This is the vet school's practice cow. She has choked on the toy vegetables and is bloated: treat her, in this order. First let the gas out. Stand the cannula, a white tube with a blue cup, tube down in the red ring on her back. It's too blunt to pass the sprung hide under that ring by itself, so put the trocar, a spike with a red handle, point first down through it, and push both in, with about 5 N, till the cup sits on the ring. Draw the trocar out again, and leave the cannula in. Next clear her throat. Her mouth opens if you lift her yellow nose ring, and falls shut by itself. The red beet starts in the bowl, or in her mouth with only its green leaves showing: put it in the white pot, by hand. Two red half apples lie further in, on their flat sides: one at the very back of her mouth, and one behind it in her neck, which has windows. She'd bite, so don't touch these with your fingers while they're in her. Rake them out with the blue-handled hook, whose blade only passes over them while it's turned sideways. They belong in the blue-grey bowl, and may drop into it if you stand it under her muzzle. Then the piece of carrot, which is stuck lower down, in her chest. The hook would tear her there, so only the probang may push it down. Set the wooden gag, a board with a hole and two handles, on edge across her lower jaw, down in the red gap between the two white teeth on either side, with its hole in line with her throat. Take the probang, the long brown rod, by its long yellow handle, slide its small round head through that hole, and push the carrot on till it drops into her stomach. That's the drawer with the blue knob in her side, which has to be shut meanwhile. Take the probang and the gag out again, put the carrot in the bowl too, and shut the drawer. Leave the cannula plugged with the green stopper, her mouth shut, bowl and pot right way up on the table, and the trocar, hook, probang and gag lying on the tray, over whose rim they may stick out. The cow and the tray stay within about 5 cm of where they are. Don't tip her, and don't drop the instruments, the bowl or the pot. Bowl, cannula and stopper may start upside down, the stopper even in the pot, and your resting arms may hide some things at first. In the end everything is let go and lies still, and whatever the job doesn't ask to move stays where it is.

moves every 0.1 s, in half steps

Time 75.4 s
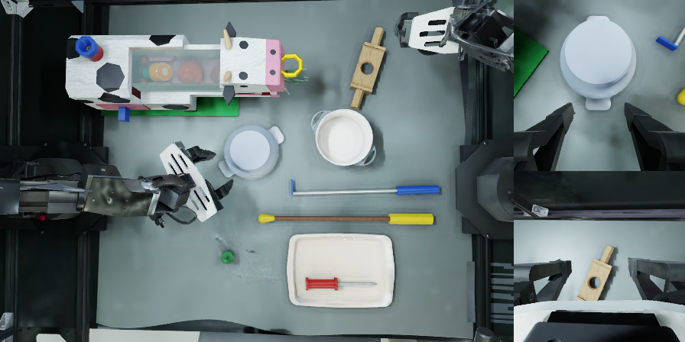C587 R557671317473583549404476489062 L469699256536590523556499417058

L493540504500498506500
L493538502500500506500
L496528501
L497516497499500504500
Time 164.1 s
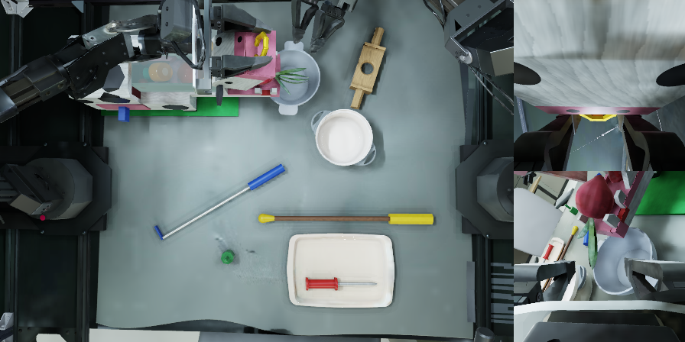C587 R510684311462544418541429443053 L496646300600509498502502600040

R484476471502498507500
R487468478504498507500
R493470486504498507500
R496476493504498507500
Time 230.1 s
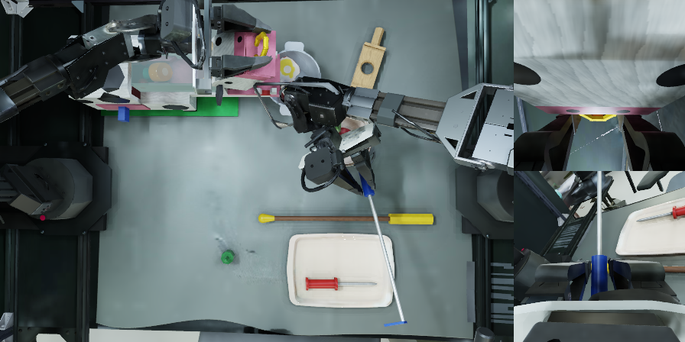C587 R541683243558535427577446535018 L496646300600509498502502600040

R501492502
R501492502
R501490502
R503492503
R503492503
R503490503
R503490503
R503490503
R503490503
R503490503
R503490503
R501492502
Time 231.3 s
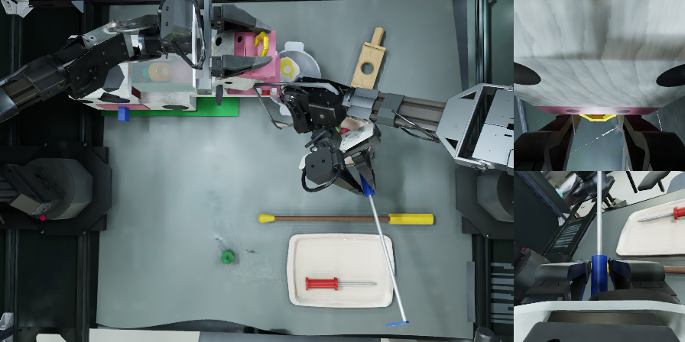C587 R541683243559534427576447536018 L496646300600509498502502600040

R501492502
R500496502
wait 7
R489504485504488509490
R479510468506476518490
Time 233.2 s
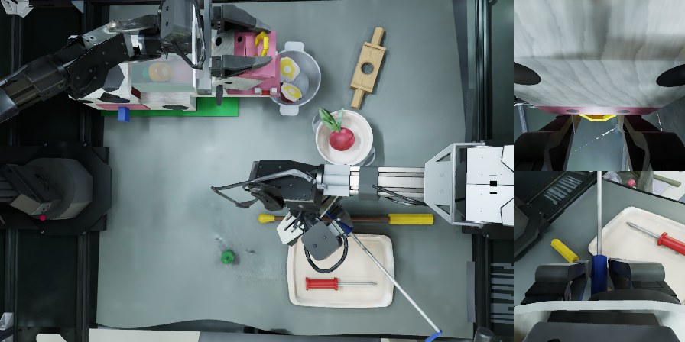C587 R530686224569560460565471570018 L496646300600509498502502600040

R485518436497462520490
R488516433496460517490
R488512433496460517490
R490512434496460516490
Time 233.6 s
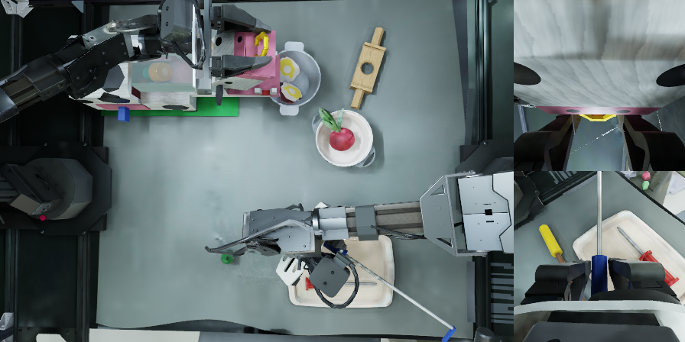C587 R528686213569568475549482585018 L496646300600509498502502600040

R492510432494460517490
R496512433494460515490
R498514434494462515490
R497516431492462515490
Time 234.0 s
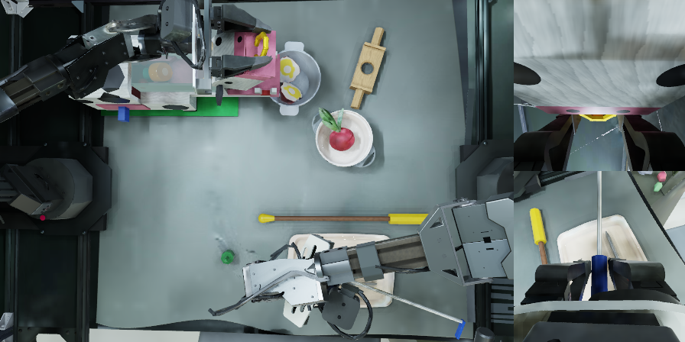C587 R527686202566574488529490595018 L496646300600509498502502600040

R498522434492460515490
R498528435492460515490
R498542442495466513490
R500552449495470511490
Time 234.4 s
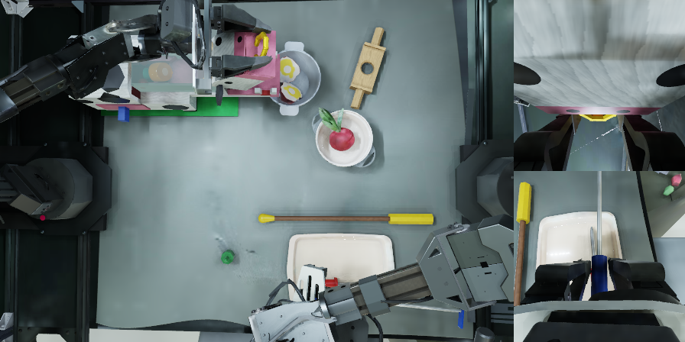C587 R527690191560580498507498600018 L496646300600509498502502600040

R502562467499480506490
R502564484501490502490
R503560495
R506554500
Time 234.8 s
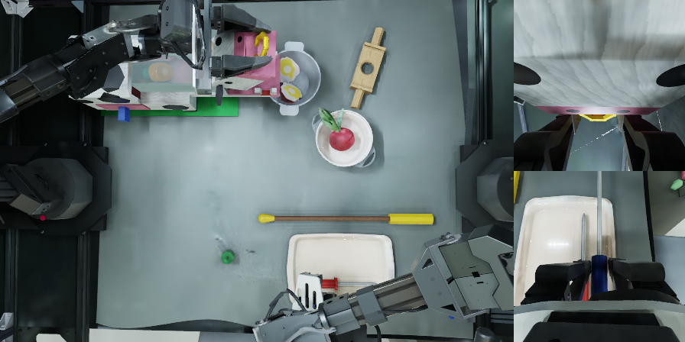C587 R526698188558582501500499600018 L496646300600509498502502600040

R508548500
R508542500
R508538500
R508534500
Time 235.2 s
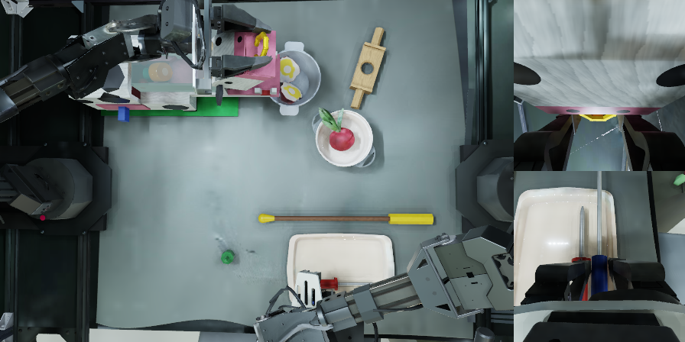C587 R526702188557582501500499600018 L496646300600509498502502600040

R510532500
R508532500
R508532500
R508528500
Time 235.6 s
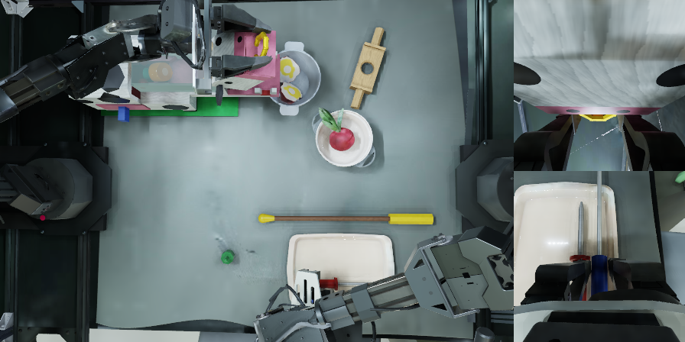C587 R526705188557582501500499600018 L496646300600509498502502600040

R510522500501498496514
R509518498501500496514
R509514498503500497511
R509514498
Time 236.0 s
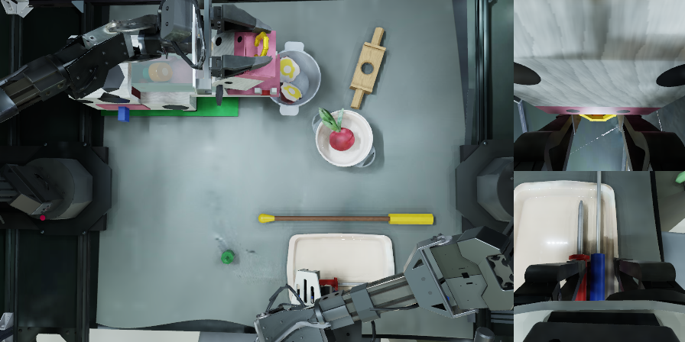C587 R526705188557582500500500600030 L496646300600509498502502600040

R508516500
R508516500
R508516500
R508516500
R508516500
R508516500
R508516500
R508516500
R508516500
R506514500
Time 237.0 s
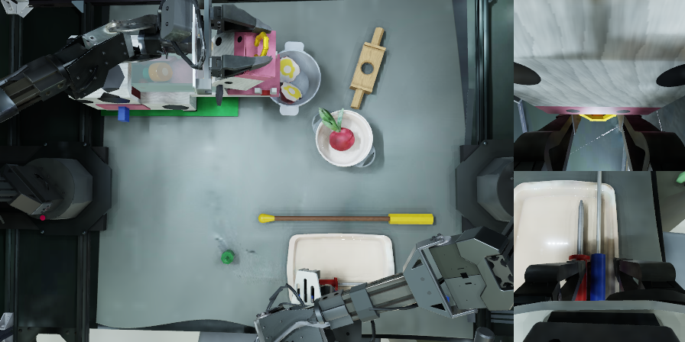C587 R526706188558582501500499600030 L496646300600509498502502600040

R506510500
R506510500
R496480499500500500500
R486450499498502501500
R477424501500504502515
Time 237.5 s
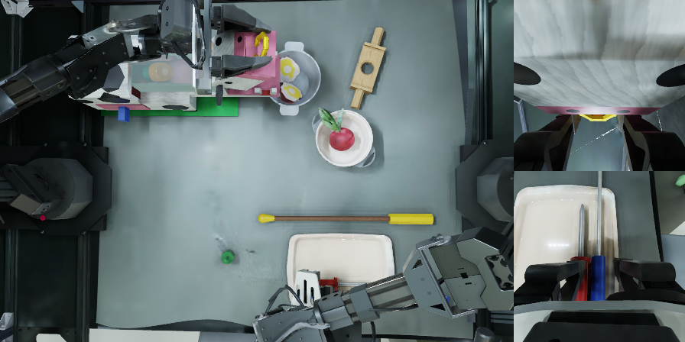C587 R526703188559581501500499600033 L496646300600509498502502600040

R472408503499504504515
R473408524504514507509
R476414546512524509500
R478426565516532512500
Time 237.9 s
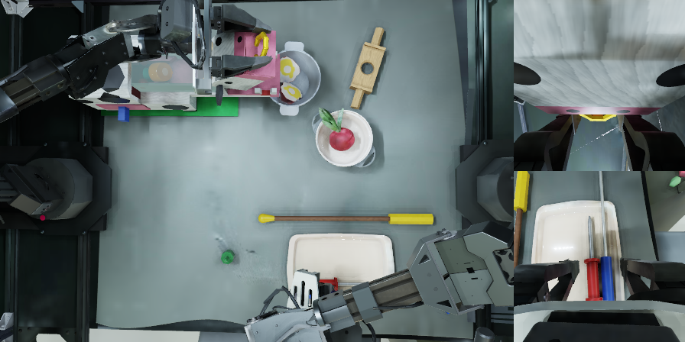C587 R523691192558581501508493599044 L496646300600509498502502600040

R483438576517536515500
R492456582519538515500
R496468583521540516500
R500476582521540516500
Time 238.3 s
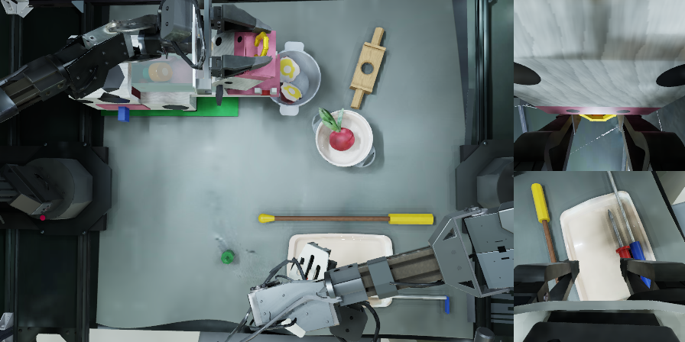C587 R522685205552585499531482593044 L496646300600509498502502600040

R502480583519540515500
R505484586519540513500
R507486586519538515500
R509490587521538516500
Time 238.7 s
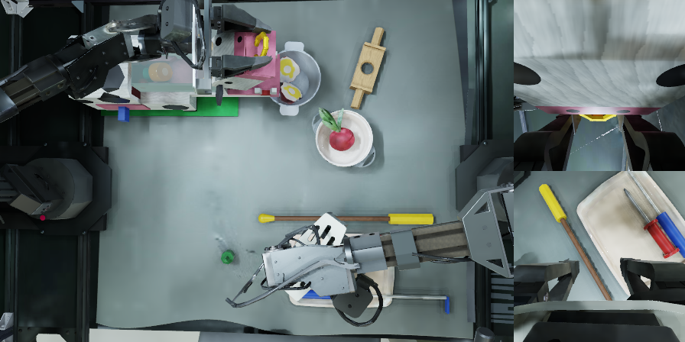C587 R523684220545589498554474580044 L496646300600509498502502600040

R512492585521538516500
R514494586521538516500
R516496586519538515500
R515496588519540515500
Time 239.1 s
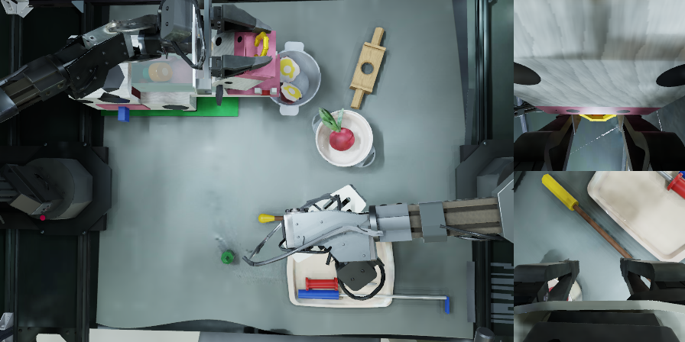C587 R526684234537593500573471562044 L496646300600509498502502600040

R516496586520538517500
R518498587521538516500
R518500587521538516500
R519502587521538516500
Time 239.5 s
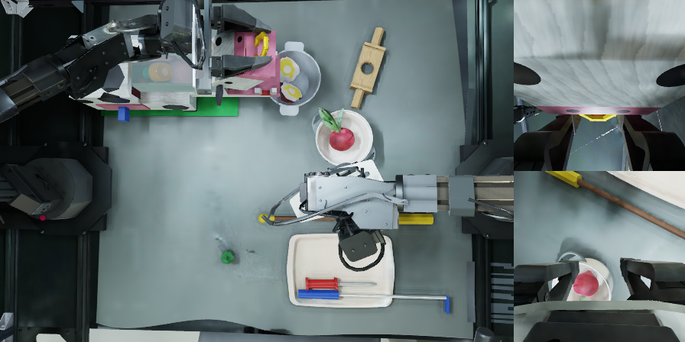C587 R529684249530595504587471540044 L496646300600509498502502600040

R519504587520538517500
R521506588520538517500
R521506588520538517500
R523508588519538515500
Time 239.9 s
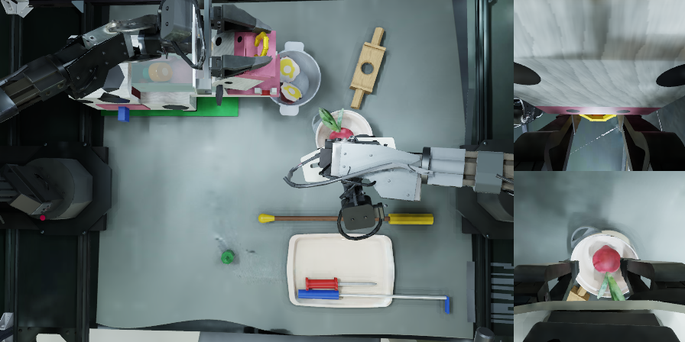C587 R532685263522597510596477515044 L496646300600509498502502600040

R524510586521536516500
R524514586520536517500
R524516586520536517500
R516512560514524512500
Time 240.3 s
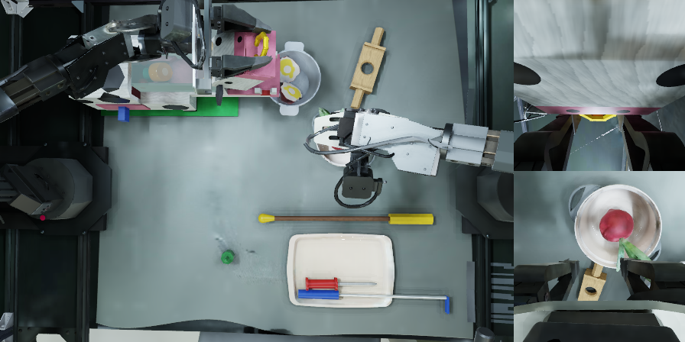C587 R536687277516597517599486491044 L496646300600509498502502600040

R517518556512524511500
R518524560516526512500
R518522554512522509500
R517532548511518507500
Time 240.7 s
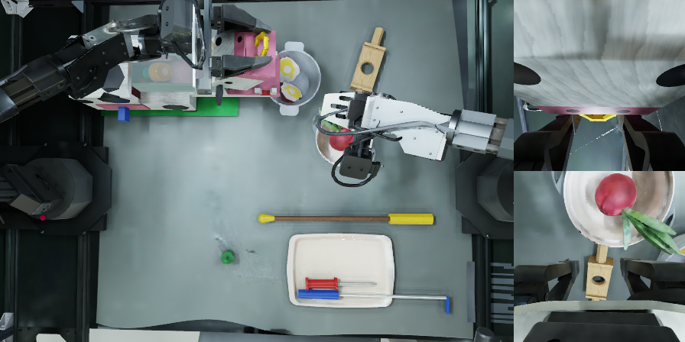C587 R539691286513597522597493477044 L496646300600509498502502600040

R515540541509516506500
R516546537507514506500
R515540532503512503500
R511538521502508500500
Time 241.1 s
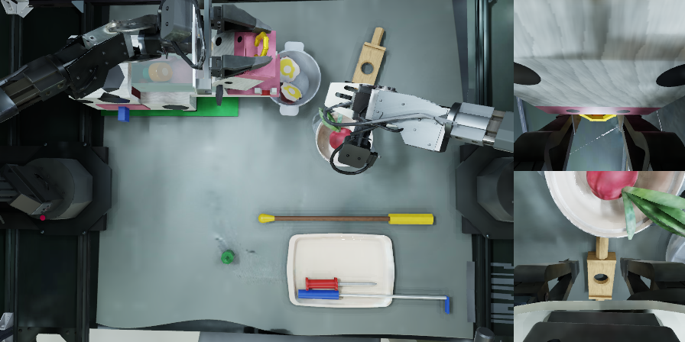C587 R541696291511596525595497470044 L496646300600509498502502600040

R509536515
R506534510
R506528510
R506526510
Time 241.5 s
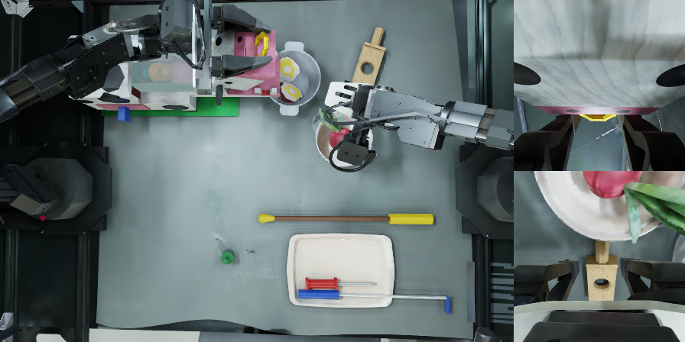C587 R541701292510596525595498469044 L496646300600509498502502600040

R506522510
R500510508502502500500
R496500507501502502500
R497500505
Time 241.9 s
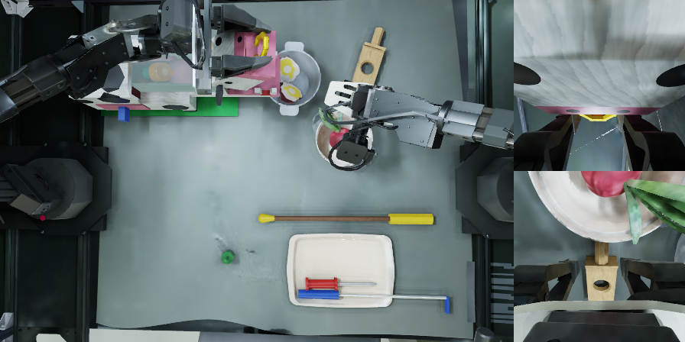C587 R541702293510596525595498469044 L496646300600509498502502600040

R497500503
R497498505
R497500505
R499500506
R497500505
R497500505
R499500506
R499500506
R497498505
R497500505
R497500505
R497500505
R497498505
R497500505
R497500505
R497498505
R497498505
R497500505
R499500506
R497498505
R499498506
R499500506
R499500506
R499500506
R502516509
R503530511
R508532508
R509532506
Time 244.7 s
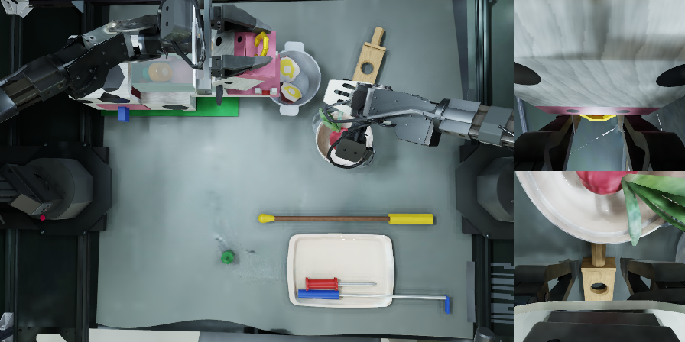C587 R541705294509596526595500469044 L496646300600509498502502600040

R507530506500502500500
R507530506
R507522504
R507520504
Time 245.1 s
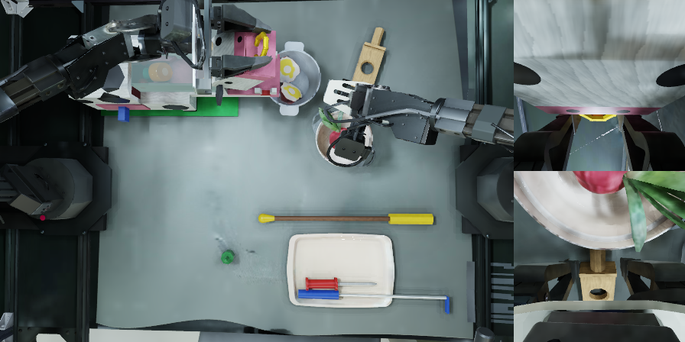C587 R541708295508596526595501468044 L496646300600509498502502600040

R510522502
R510524502
R506518501500502498460
R508512500499502498460
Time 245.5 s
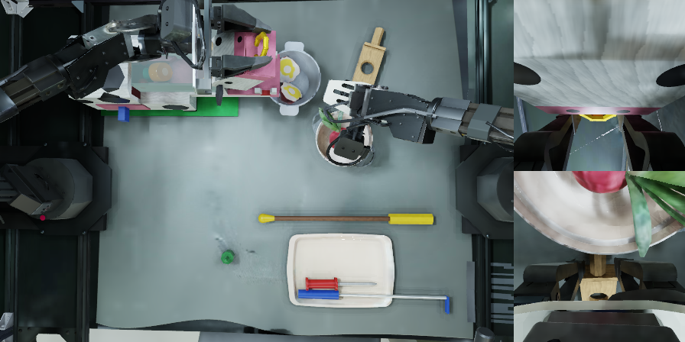C587 R541710296508596526595501468024 L496646300600509498502502600040

R506510500499500498469
R506508500499502498483
R506508500499500498483
R506508500499500498483
R502508499
R500506498
R500506498
R500506498
R500506498
R500506498
R502506499
R503508497
R500506498
R500506498
R500506498
R500506498
R502506499
R502506499
R500506498
R500506498
R500506498
R500506498
R502506499
R500506498
R502506499
R502506499
R502506499
R502506499
R500506498
R502506499
R500506498
R498478500500500500490
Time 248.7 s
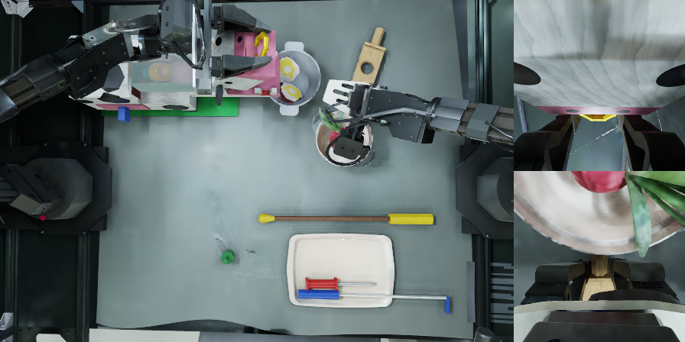C587 R541710296509596526594500467018 L496646300600509498502502600040

R494448500501500502490
R492426506499504504490
R491416510496508507490
R493424511490518508490
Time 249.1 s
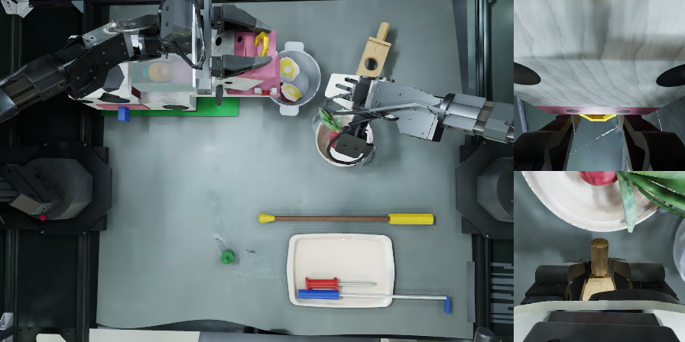C587 R541700296509597523593500464018 L496646300600509498502502600040

R495434511483526510490
R494448509477530511490
R492458508473534510490
R490464506471534509490
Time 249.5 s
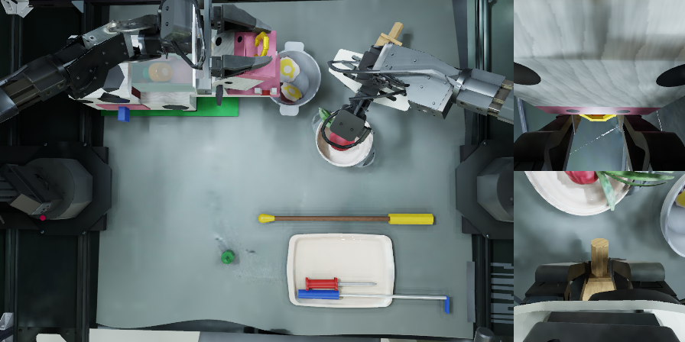C587 R541692297507599508585498448018 L496646300600509498502502600040

R488470505470534511490
R489474503470534511490
R488476505470534511490
R488478505470534511490
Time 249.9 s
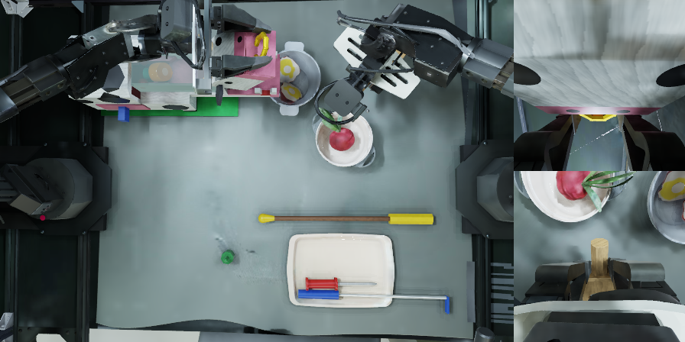C587 R540688297502599489573491433018 L496646300600509498502502600040

R486478505470536511490
R486478507470536511490
R486478507468534511490
R486480507468534511490
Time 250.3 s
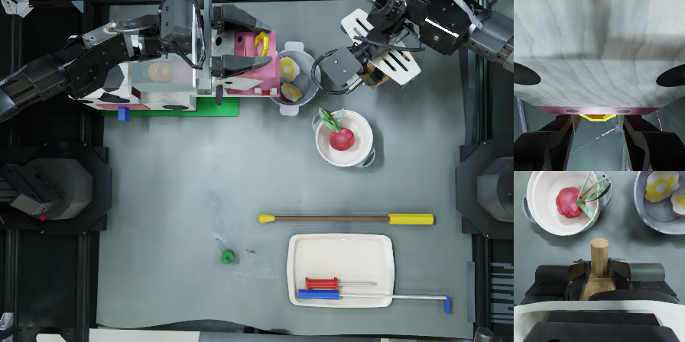C587 R539685297493596471559481421018 L496646300600509498502502600040

R485478509468534511490
R485478509468534511490
R485478511468534511490
R485478511468534511490
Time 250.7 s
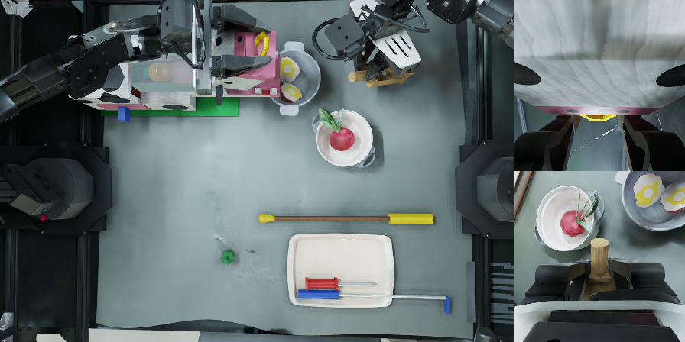C587 R538683298481588456544468416018 L496646300600509498502502600040

R483478510468534511490
R483478512468534513490
R483476512468534513490
R484478513468534511490
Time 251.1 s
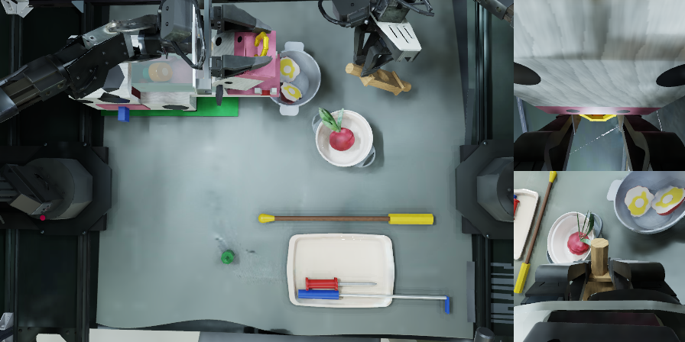C587 R536680299467577446528453416018 L496646300600509498502502600040

R485480511467532510490
R484480513467532510490
R484478515466532512490
R482478516466534512490
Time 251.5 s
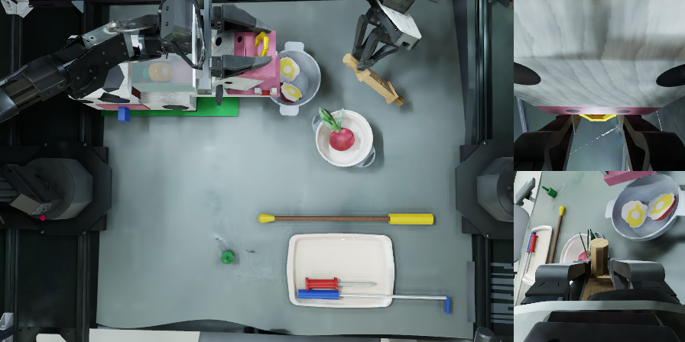C587 R533678301453564440515438423018 L496646300600509498502502600040

R482480514467532510490
R484482515465532510490
R484482515464532512490
R484484517464532512490
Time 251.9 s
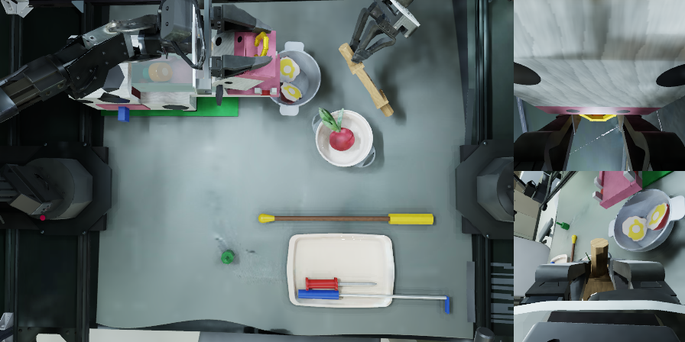C587 R531675304438549439505424435018 L496646300600509498502502600040

R481484518466532512490
R480486516465532510490
R479488519467534510490
R479490519466534512490
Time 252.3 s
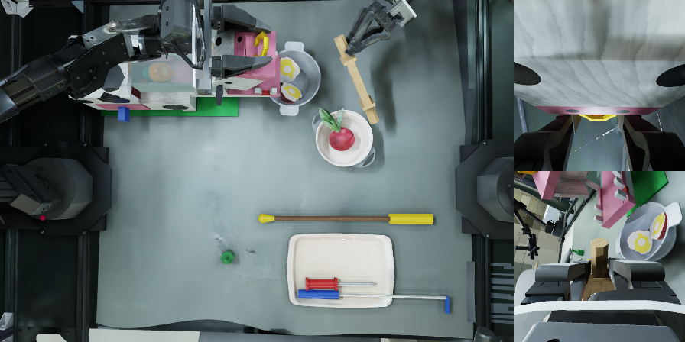C587 R527673306425534443498413451018 L496646300600509498502502600040

R478488521466534512490
R474490520466532512490
R471492517467530510490
R468494519467532510490
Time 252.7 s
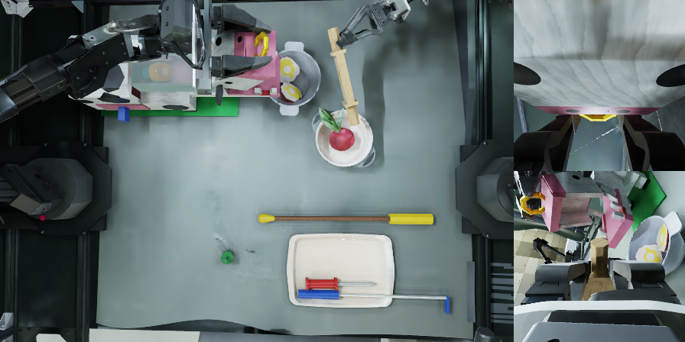C587 R523672310414519453495405470018 L496646300600509498502502600040

R466496520465532510490
R460494519466532512490
R455496516466530512490
R443496515470526511490
